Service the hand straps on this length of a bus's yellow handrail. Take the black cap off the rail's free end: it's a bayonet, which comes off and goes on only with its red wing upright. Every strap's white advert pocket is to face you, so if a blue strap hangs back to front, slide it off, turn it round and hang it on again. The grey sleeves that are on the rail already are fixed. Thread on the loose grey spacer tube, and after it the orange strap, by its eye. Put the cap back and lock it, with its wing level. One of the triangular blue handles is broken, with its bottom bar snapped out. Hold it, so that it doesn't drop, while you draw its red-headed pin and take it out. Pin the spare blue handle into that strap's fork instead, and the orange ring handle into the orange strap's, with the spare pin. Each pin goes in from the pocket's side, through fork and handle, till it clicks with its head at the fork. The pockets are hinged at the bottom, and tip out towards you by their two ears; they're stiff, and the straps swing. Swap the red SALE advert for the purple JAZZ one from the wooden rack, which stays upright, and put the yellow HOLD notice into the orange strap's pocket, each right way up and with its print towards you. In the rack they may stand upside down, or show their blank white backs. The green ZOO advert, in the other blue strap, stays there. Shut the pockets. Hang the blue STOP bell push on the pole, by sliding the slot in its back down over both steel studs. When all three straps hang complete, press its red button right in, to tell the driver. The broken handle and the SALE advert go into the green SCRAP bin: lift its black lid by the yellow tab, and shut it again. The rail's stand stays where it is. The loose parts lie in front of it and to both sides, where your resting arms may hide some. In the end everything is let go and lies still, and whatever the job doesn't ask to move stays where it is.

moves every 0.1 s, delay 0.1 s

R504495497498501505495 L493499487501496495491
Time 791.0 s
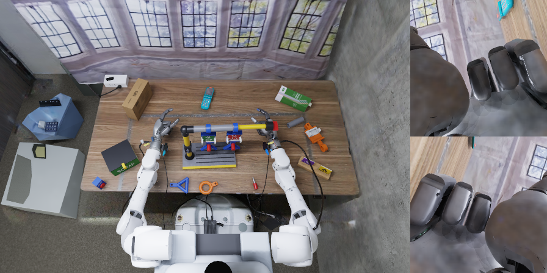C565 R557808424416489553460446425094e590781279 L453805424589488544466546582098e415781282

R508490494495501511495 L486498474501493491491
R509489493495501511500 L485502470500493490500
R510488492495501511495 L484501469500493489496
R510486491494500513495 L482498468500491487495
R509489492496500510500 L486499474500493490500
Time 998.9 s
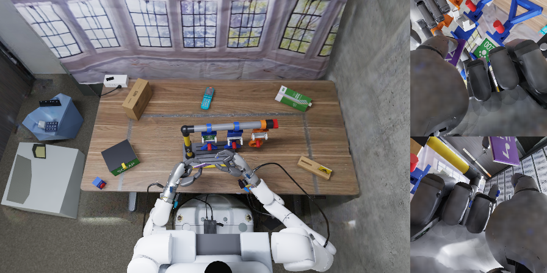C565 R504772349403478492507507400023e599780257 L487782346594522527473494596003e432776214

R497509499498495500500
R497508499499495500500
R498508499499496500500
R498507499498496500500
R497506499498496500500
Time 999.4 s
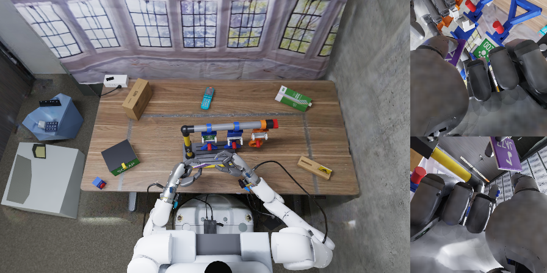C565 R503775349404477486513504401023e599780260 L487782346594522527473494596003e432776214

R498503499
hold
hold
R499500498
R499500498
hold
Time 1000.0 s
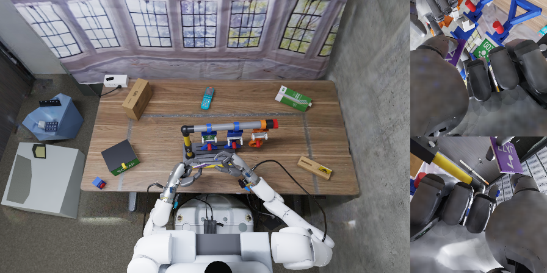C565 R503777348404477484516502401023e598780261 L487782346594522527473494596003e432776214

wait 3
R492499499
R485497497501501501500
R489495498
R491495498
R490496499
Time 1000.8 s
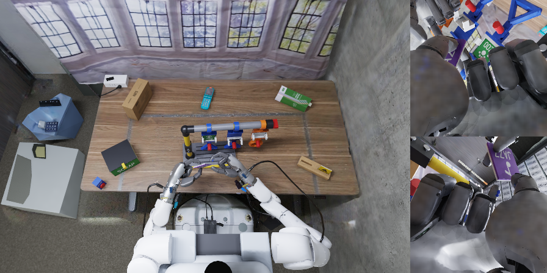C565 R499776347404477484516503401023e596781261 L487782346594522527473494596003e432776214

R489495497501501501500
R494496499
R495497500
R495497500
R493496499
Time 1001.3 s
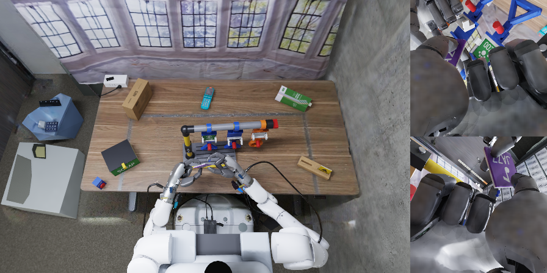C565 R495775347404477485515504401023e594782260 L487782346594522527473494596003e432776214

R493497499
R493496499501501501500
R496497499
R499498500500501501475
R500499501500501500475
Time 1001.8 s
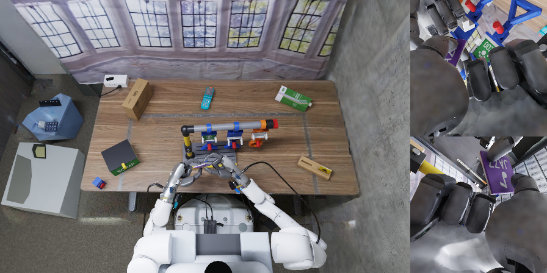C565 R492774346404476485514505401014e593783260 L487782346594522527473494596003e432776214

hold
hold
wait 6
L500500500500500501521
L500500500500500501521
L500500500500500500512
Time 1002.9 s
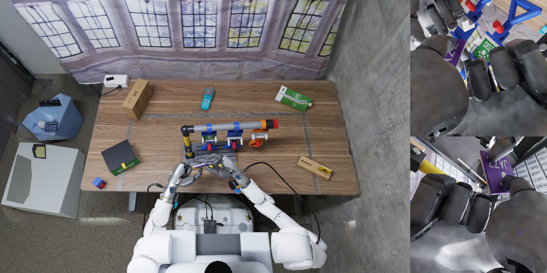C565 R492774346404476486513505401003e593783259 L487782346594522527473494596017e432776214

hold
hold
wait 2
L491498498
L484496496
L483497495
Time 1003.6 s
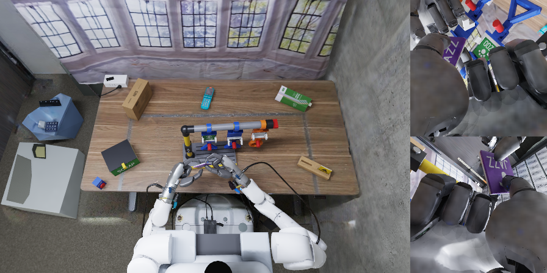C565 R492774346404476486513505401003e593783259 L484782345594521528473494596018e431776213

L490498496
L492499497
L492498497
L492498497
L493498497
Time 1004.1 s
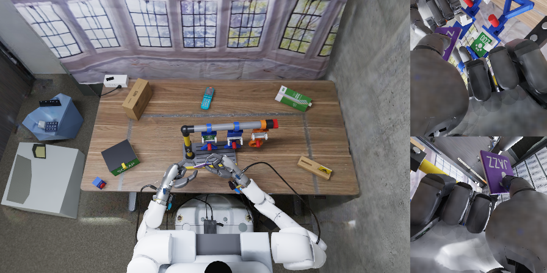C565 R492774346404476486513505401003e593783259 L479781344594522528473494596018e429774212

L493498497
L493498497
L493499497
L496499498
hold
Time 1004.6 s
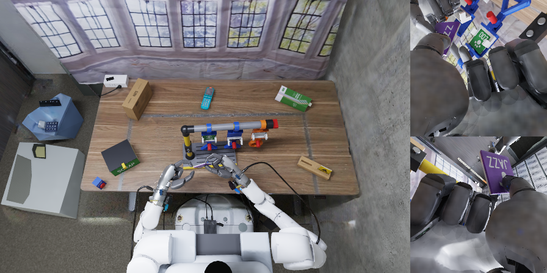C565 R492774346404476486513505401003e593783259 L476780343594522528473494596018e427773211

hold
hold
R512497501505504496499
R523494502510508493499
R529492506512510491499
R527492507513510490499
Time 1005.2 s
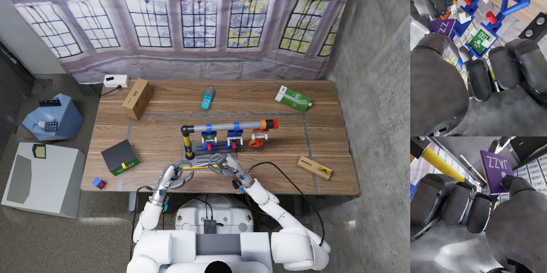C565 R498772346401486491507516401003e597781257 L476780343594522528473494596018e427773211

R526493511513509489499
R526493514513509489499
R526495518512510488499
R527497520511510488499
R528499522511510488499
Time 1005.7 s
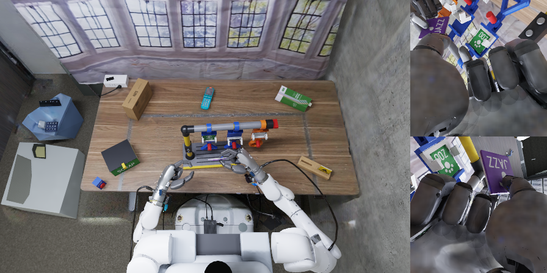C565 R509770352400506504498534406003e602777254 L476780343594522528473494596018e427773211

R528500523511511488499
R526500521510510489499
R523500517508508491499
R519500515506507492499
R511500509503504495499
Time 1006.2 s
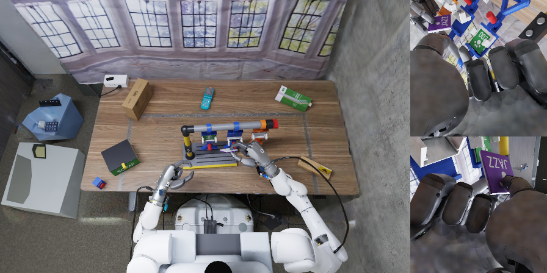C565 R521771361405523521493550414003e606774254 L476780343594522528473494596019e427773211

R509500506503503497499
R508502507503503496499
R510502508503504496499
R509502507502504496499
R508501506502503497499
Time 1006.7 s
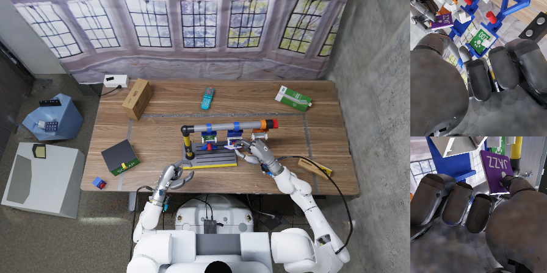C565 R525772364408529528492555417003e608773253 L476780343594522528473494596019e427773211

R507501505502502497499
R507501506502502497499
R507501507502503497499
R505501505
R503499502
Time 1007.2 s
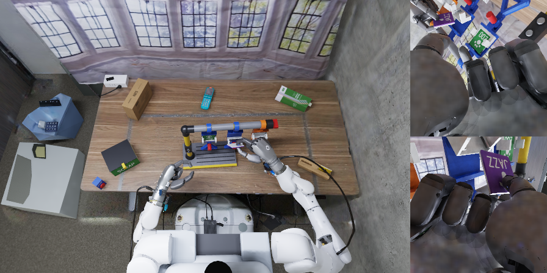C565 R528773366411532532492558419003e608772253 L476780343594522528473494596019e427773211

hold
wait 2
R501500504
R501501506
R501502508
R500502508
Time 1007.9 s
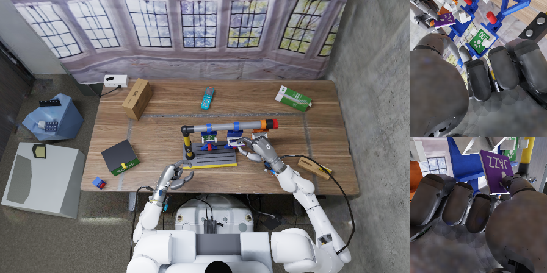C565 R528773368411533533491558419003e608772254 L476780343594522528473494596019e427773211

R500502506
R500502506
R500502507
R500502508
R500503508
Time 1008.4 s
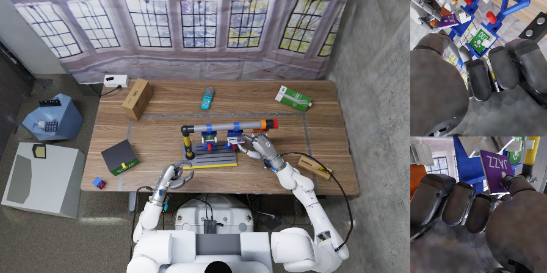C565 R529773371411532533491558419003e608773256 L476780343594522528473494596019e427773211

R500502506
R503502504501503496499
R505502502501505492499
R502502501500507491499
R497503501500507491499
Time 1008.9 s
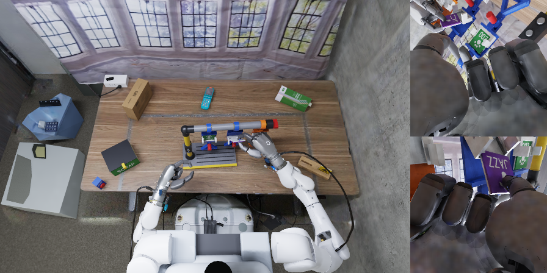C565 R530774374416538537491559420003e608772256 L476780343594522528473494596019e427773211

R494503500500507491499
R494503501501507491499
R496503501501505494499
R497504502500502498499
R499506504
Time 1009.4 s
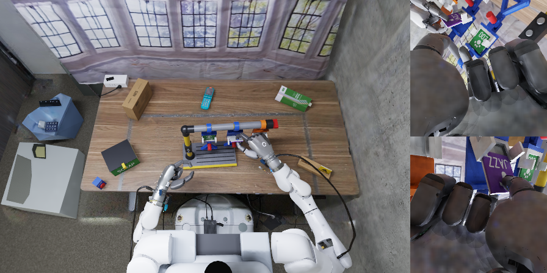C565 R528776375426549546491561421003e608772250 L476780343594522528473494596019e427773211

R499506504499500499499
R499506504500501498499
R499506504
R498506504
R499506505500500499499
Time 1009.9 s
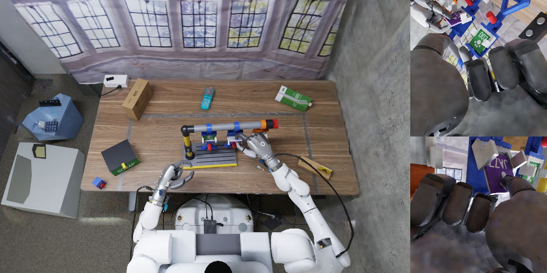C565 R527779376428551547492561421003e607773250 L476780343594522528473494596019e427773211

R499503503
hold
hold
hold
hold
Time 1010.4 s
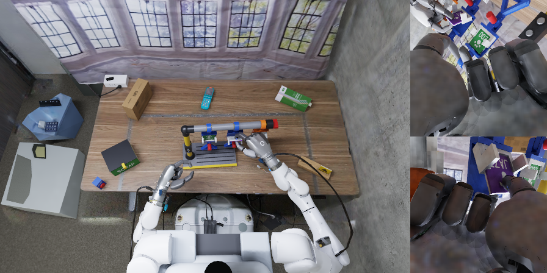C565 R527780377428551547492561421003e607773251 L476780343594522528473494596019e427773211

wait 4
R500501500500500500517 L514502505501504507500
R500501500500500500517 L527504510503509513500
R512494493500500500511 L530500512505510513500
R523487486 L526499511505509513500
R523486486 L519500508503507510500
